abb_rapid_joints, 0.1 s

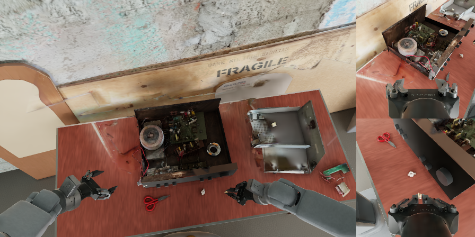R joints -9 11 -66 127 48 -31 -14, 292 -147 61, 20 51 -84, 91 -40 -3, 10. L joints 74 57 18 -130 -93 -22 24, 325 312 233, 45 -45 -77, -71 -71 0, 80. Camera 71 43 1331, 41 1 -91, -3 -100 -2
T_ROB_R: MoveAbsJ [-9.3,10.8,-65.9,127.3,47.9,-31.3,-13.9], vmax, fine, tool0;
T_ROB_R: g_MoveTo 9.8;
T_ROB_L: MoveAbsJ [73.7,56.7,17.7,-129.7,-92.9,-22.1,24.3], vmax, fine, tool0;
T_ROB_L: g_MoveTo 79.8;

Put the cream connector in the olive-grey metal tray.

T_ROB_R: MoveAbsJ [-3.9,5.6,-62.5,124.9,46.2,-31.4,-26.3], vmax, fine, tool0;
T_ROB_R: g_MoveTo 0.0;
T_ROB_L: g_MoveTo 81.1;
